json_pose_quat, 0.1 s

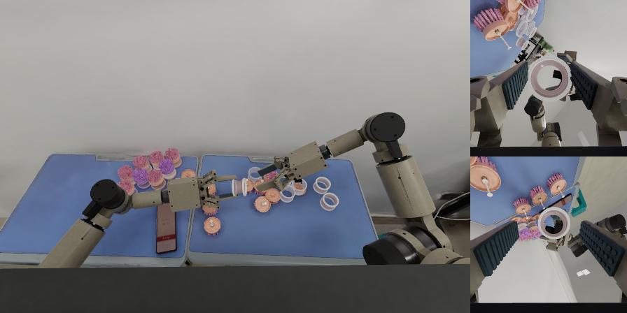R 404 -73 173, -11 83 -55, -90 15 41, 69. L 401 1 144, 19 -98 -6, 60 7 80, 48. Base. Head 0 53. Camera 78 0 721, 60 -1 -80, -1 -100 0
{"right": {"position": [0.404, -0.073, 0.173], "rotation": [0.214, -0.495, 0.726, 0.426], "gripper": 0.069}, "left": {"position": [0.401, 0.001, 0.144], "rotation": [0.667, 0.665, 0.298, -0.153], "gripper": 0.048}, "base": [0.000, 0.000, 0.000], "head": [0.000, 0.919]}

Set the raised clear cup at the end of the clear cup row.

{"right": {"position": [0.403, -0.067, 0.177], "rotation": [0.217, -0.481, 0.728, 0.438]}, "left": {"position": [0.400, -0.004, 0.150], "rotation": [0.681, 0.652, 0.293, -0.159], "gripper": 0.033}}
